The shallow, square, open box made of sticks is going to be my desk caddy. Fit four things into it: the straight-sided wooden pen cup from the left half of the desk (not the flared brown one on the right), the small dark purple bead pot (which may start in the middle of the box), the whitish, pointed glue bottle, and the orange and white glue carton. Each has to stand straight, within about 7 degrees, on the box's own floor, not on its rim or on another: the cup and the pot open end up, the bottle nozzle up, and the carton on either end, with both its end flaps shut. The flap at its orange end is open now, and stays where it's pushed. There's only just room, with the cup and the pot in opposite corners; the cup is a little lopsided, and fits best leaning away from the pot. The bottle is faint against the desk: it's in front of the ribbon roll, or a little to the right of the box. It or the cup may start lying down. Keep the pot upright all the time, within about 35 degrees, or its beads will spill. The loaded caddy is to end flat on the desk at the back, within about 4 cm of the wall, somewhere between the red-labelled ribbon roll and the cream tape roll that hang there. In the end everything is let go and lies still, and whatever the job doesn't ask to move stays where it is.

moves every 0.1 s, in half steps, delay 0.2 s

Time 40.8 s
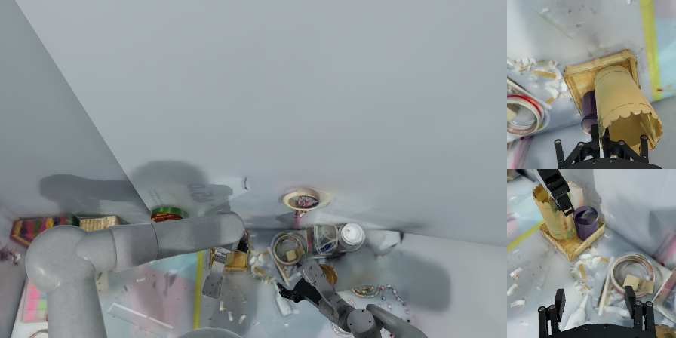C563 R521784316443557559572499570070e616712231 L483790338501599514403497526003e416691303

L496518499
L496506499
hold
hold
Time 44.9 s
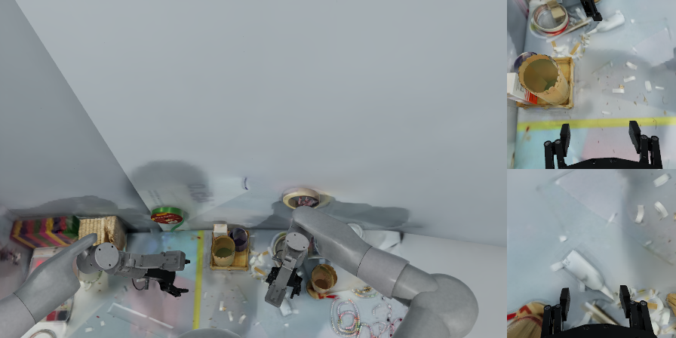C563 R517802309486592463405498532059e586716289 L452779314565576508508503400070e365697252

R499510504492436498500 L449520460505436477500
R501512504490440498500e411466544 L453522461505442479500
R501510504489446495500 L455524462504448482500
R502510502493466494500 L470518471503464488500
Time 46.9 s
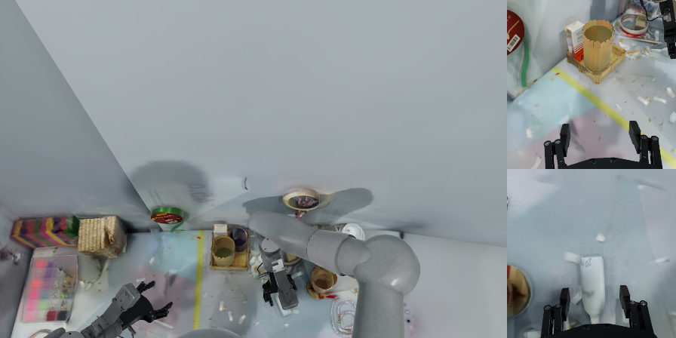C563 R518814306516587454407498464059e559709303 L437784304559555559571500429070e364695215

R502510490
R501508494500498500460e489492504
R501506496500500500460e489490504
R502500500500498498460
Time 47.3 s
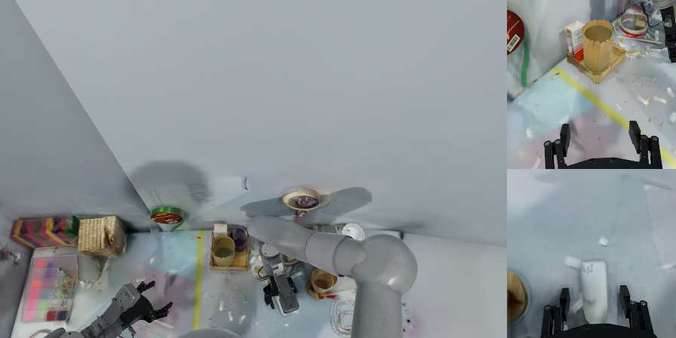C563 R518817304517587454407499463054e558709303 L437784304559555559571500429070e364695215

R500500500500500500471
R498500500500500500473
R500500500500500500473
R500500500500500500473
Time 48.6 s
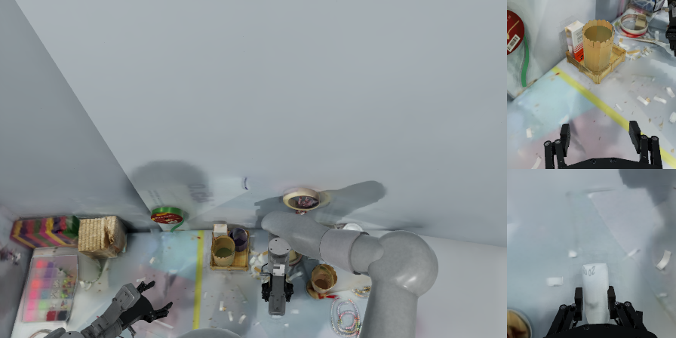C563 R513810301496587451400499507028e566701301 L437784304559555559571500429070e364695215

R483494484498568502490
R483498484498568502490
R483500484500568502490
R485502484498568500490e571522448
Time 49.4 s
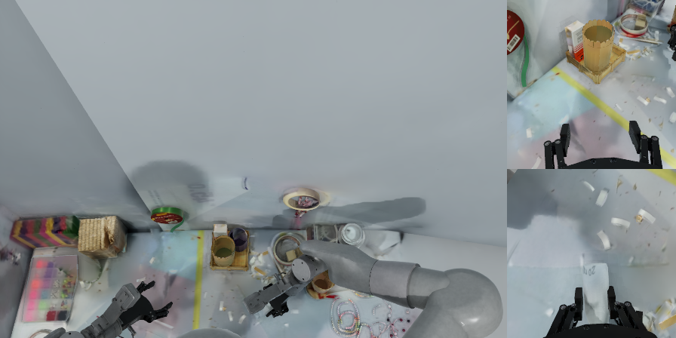C563 R505809298457587478451498587028e593705286 L437784304559555559571500429070e364695215

R486514481498566502490
R488518479496560499490
R489520477496556499490e516562454
R490522479496540501490e510556463
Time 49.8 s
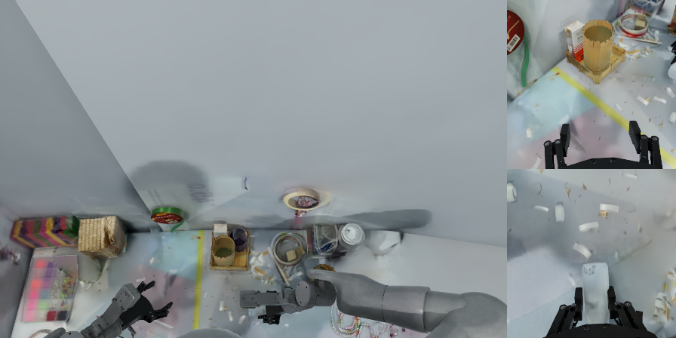C563 R501811297451587502498497600028e600711277 L437784304559555559571500429070e364695215

R493524474494528501490
R499524487496514499490
R496524489
R499516496
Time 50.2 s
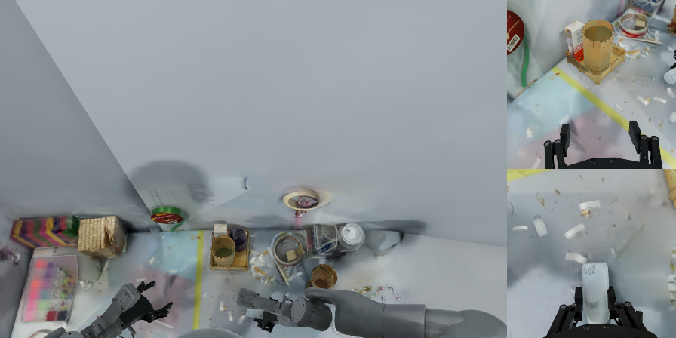C563 R500815294453587513525499597028e602720272 L437784304559555559571500429070e364695215

R499506496
hold
hold
R498500500500500500525
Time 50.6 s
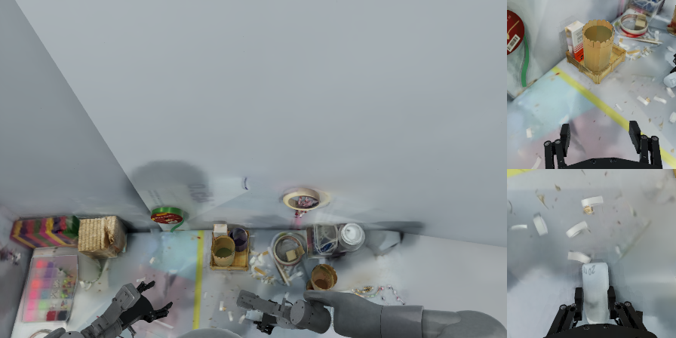C563 R500817294453587513526499597028e601721272 L437784304559555559571500429070e364695215

R498498500500500500525
R498498500500500500522
R500500498500500500506
hold
hold
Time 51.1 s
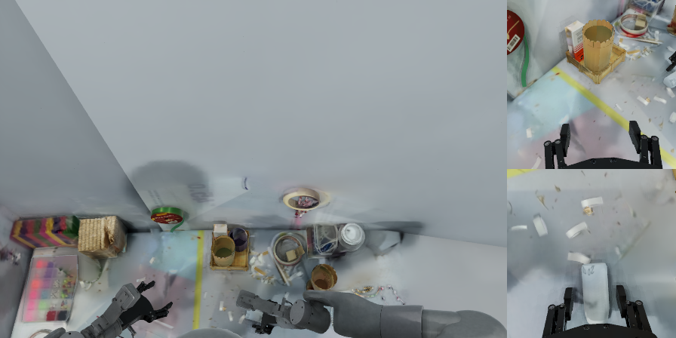C563 R500817294453587513526499597051e601721271 L437784304559555559571500429070e364695215

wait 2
R500500500504500509500
R502498500506500520500
R509502498507500534500
R514504501511500545500
R521510498510500547500
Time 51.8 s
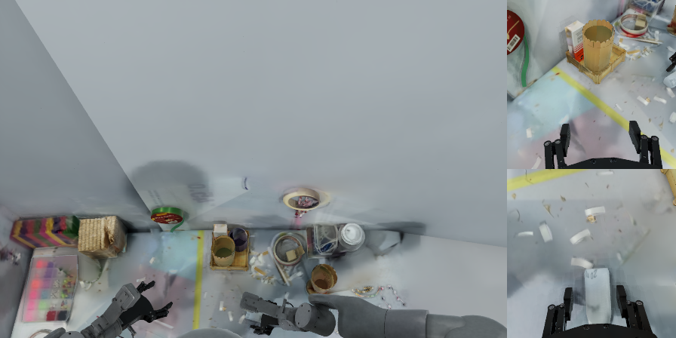C563 R498816294442580516525499597051e603721268 L437784304559555559571500429070e364695215

R521512496511500545500
R517514496507500532500
R514514493504500519500e498524481
R503506497502500511460e499516487
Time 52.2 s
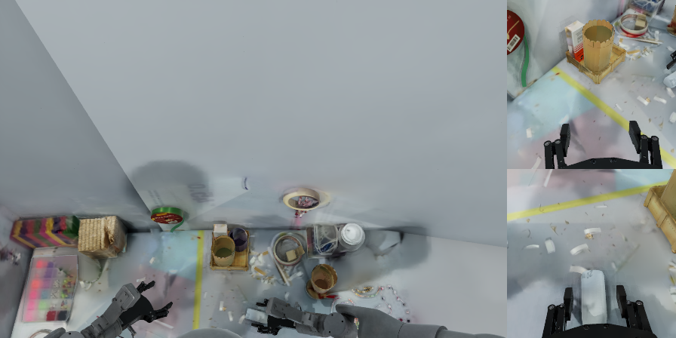C563 R499815295419555521524498597051e607722261 L437784304559555559571500429070e364695215

R501506496499500504460
R498502498498500500460
R500500502500500500473
R500500502500500500473
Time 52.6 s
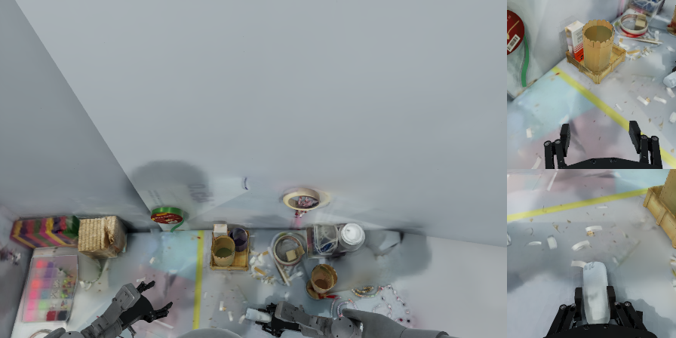C563 R500816294416549522524499597028e607725259 L437784304559555559571500429070e364695215

R500500502500500500473
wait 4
R500484500
R500468500
R500442508501486488490
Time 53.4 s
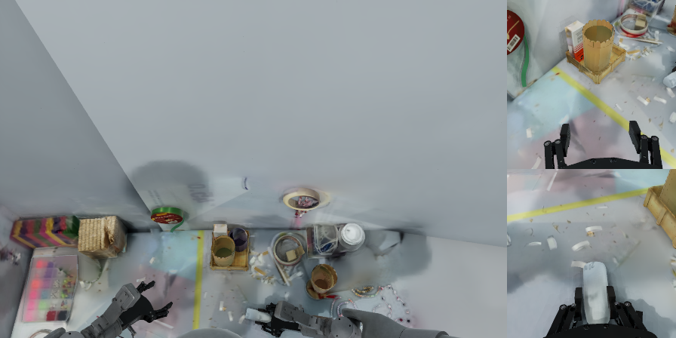C563 R500816294416549521524499597028e607724259 L437784304559555559571500429070e364695215

R499428514500472473490
R495420532505460466490
R494430536507452460490
R489440541511450459490
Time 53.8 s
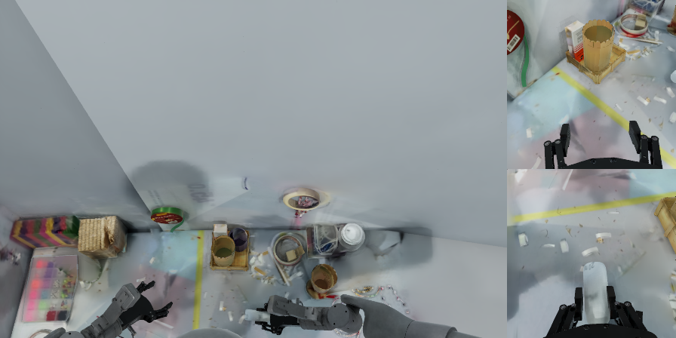C563 R500807293421561508510500600028e609717260 L437784304559555559571500429070e364695215

R483444539515448460490e456486580
R483454539519446461490e442486586
R481462539520446463490
R483470539524444464490
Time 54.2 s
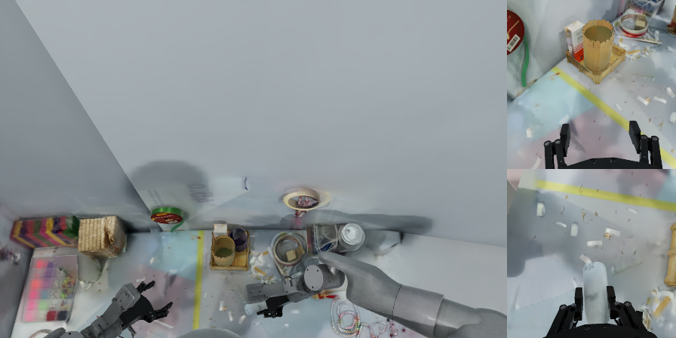C563 R500797299445582487473497596028e602711274 L437784304559555559571500429070e364695215

R483472539526444465490
R483478539530444468490
R483480541531442470490
R486484538533442472490
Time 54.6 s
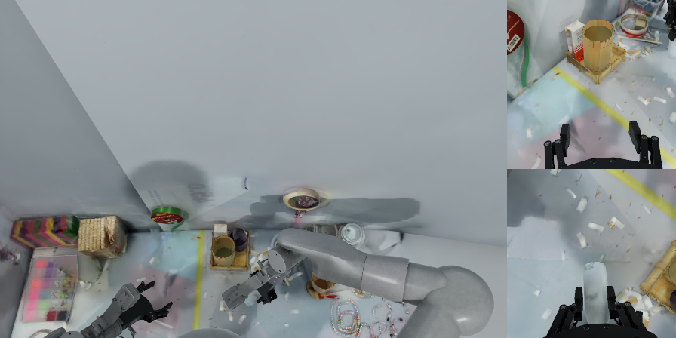C563 R498792306474595485437495577028e588704290 L437784304559555559571500429070e364695215

R485488540536442477490
R486492538537442481490
R486494536537442481490
R486498534538442486490e451446510
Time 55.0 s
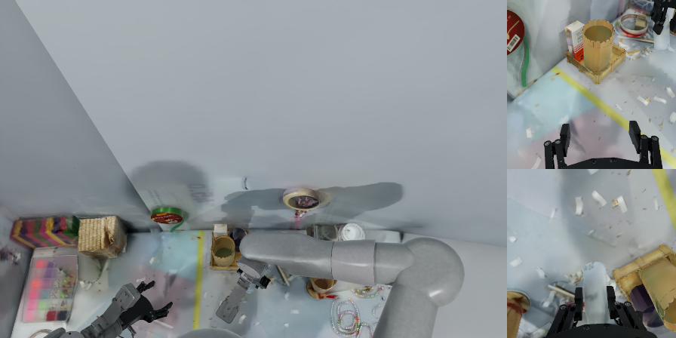C563 R496789314495600503411494544028e573695299 L437784304559555559571500429070e364695215

R486500536539442492490e462448504
R490502539538444494490
R488506534538444496490
R489512532534446501490
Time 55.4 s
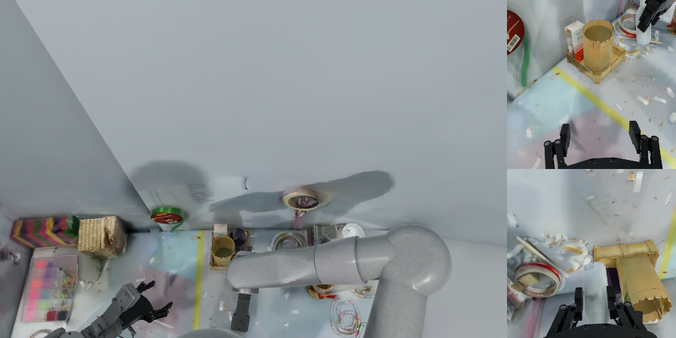C563 R493789323496595530400495503028e565686301 L437784304559555559571500429070e364695215

R492516529532446503490
R496520528528454504490e530520494
R499524524521462505490e538536494
R504534511509478504490
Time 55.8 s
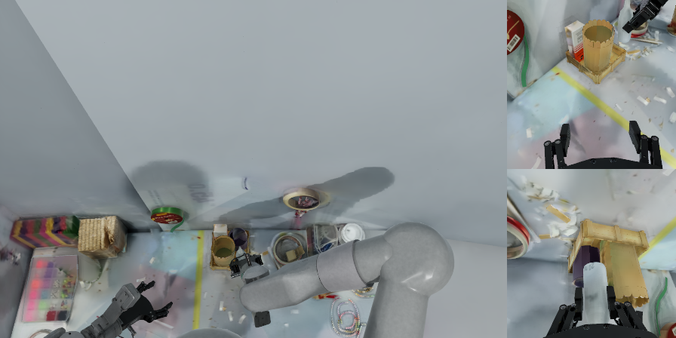C563 R489790331479584549407498463028e564683301 L437784304559555559571500429070e364695215

R507534504503490503490
R502518500
R504508499e513518497
Re513514497
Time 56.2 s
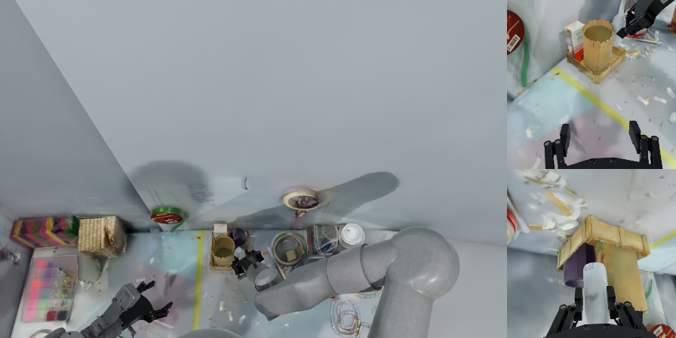C563 R488795333468579552414499449028e569688300 L437784304559555559571500429070e364695215

R504504499
hold
hold
hold
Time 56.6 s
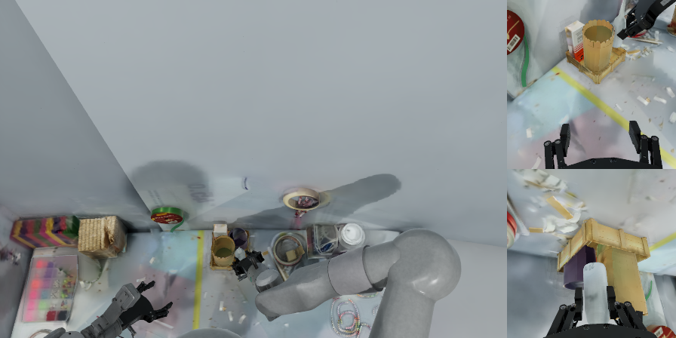C563 R489796333468579552414499449028e570690300 L437784304559555559571500429070e364695215

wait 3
R498512502496502499490
R493524503492502498490
R490538498494500501490
R493544496e506552501
R499544496e511556498
R501542494
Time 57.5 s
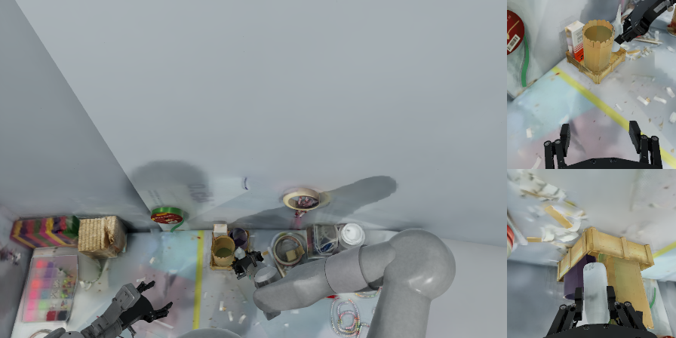C563 R488801334469581550414498449028e569694301 L437784304559556559571500429070e364695215

R501530496
R497522495
R497512497e507522497
R497504497e509518496
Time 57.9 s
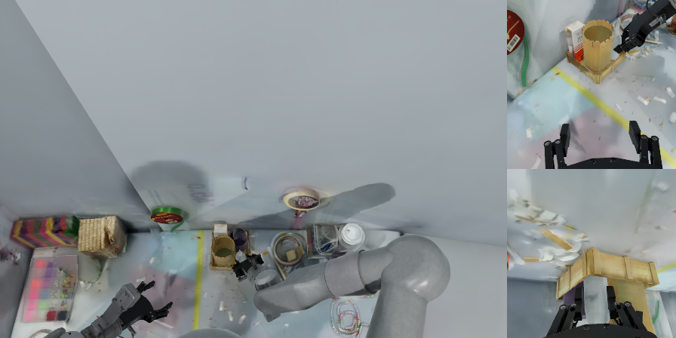C563 R488808334469581549413497450028e570701300 L437784304559556559571500429070e364695215

hold
hold
hold
hold
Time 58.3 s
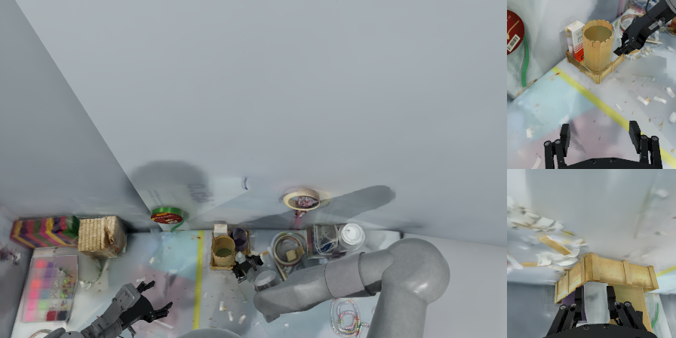C563 R488809334469581549414497450028e571704300 L437784304559556559571500429070e364695215

R500498500500500500519
R500498500500500500519
R500498500500500500517
R500498500500500500505
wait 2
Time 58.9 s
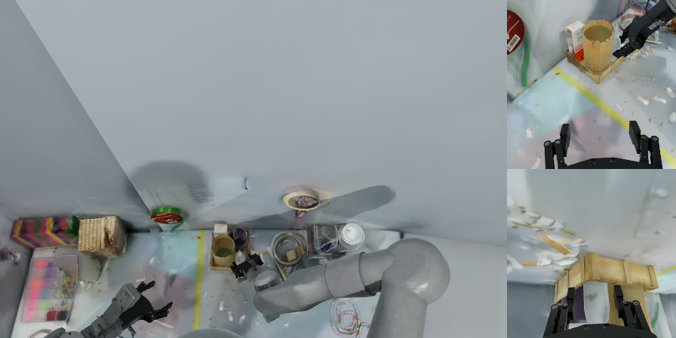C563 R488808334469581549414497450045e571703300 L437784304559556559571500429070e364695215

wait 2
R506484489
R511468478
R520440465
R528422457
R524432466500500500525e553476473
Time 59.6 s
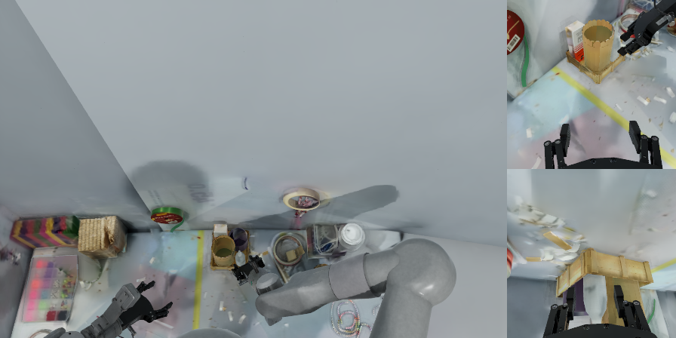C563 R490804330469581549414497450046e574701299 L437784304559556559571500429070e364695215

R517450477500500500525e544490477
R508476490500500502517
R503492497
hold
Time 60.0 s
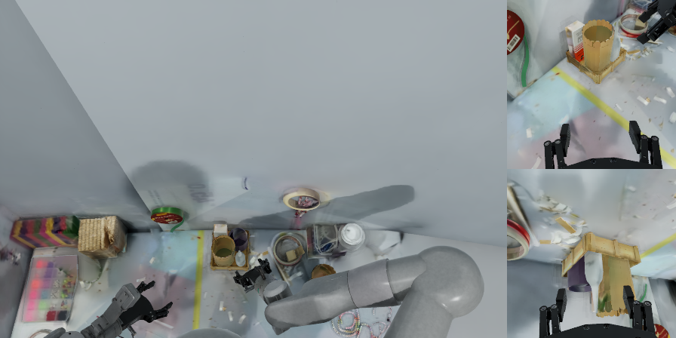C563 R494792324469582549414497450068e582696295 L437784304559556559571500429070e364695215

hold
hold
hold
hold
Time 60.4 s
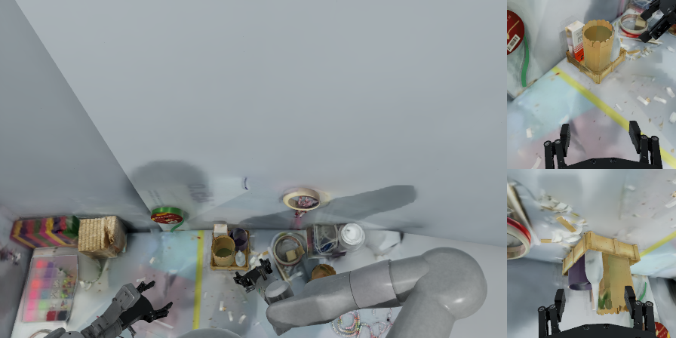C563 R494792324469582549414497450070e583696294 L437784304559556559571500429070e364695215

hold
hold
hold
hold
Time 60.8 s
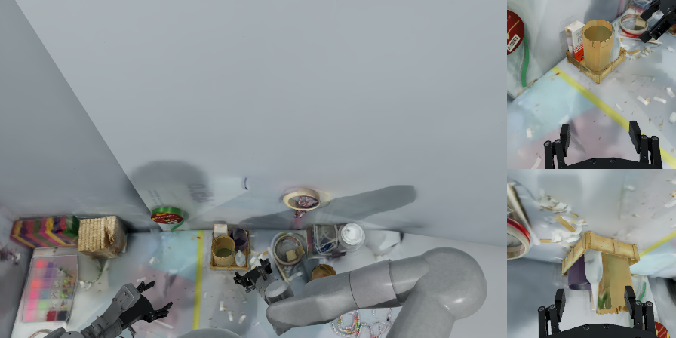C563 R494792324469582549414497449070e583696294 L437784304559556559571500429070e364695215

hold
hold
hold
hold
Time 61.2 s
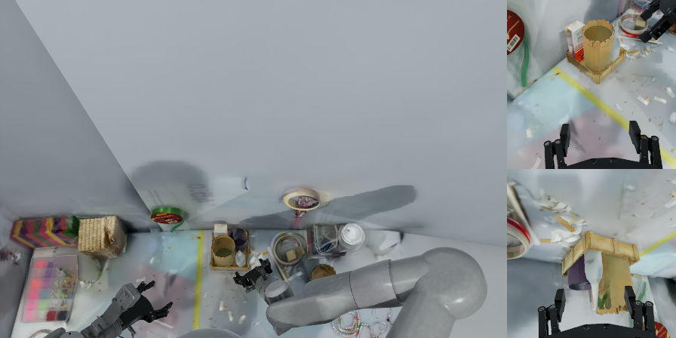C563 R494792324469581549414497449070e583696294 L437784304559556559571500429070e364695215

done
